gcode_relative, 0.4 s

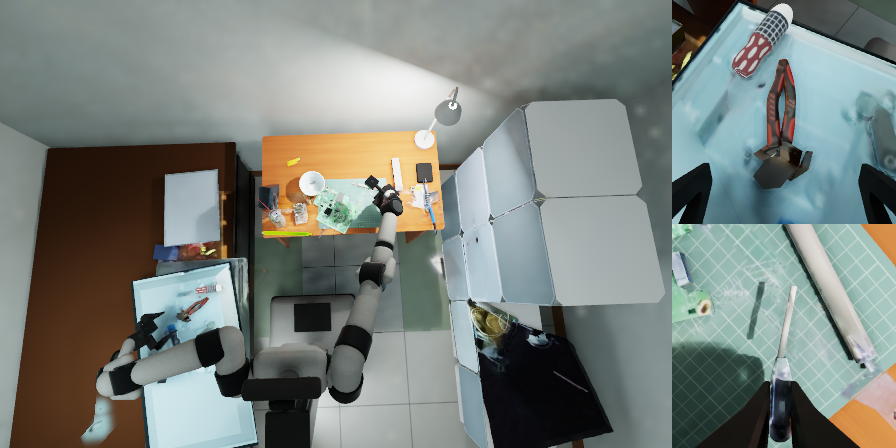R 588 -320 52, 21 26 -94, 73 -69 -3, 11. L 122 502 114, 44 -58 -69, -80 -60 -1, 82. Camera 212 -131 1465, 19 -1 -98, -4 -100 0

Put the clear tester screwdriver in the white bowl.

T1 G91 G1 X-0.2 Y-5.5 Z11.0 A-0.1 B0.0 C0.0 S0.0
T2 G91 G1 X0.0 Y0.0 Z0.0 A0.0 B0.0 C0.0 S82.1
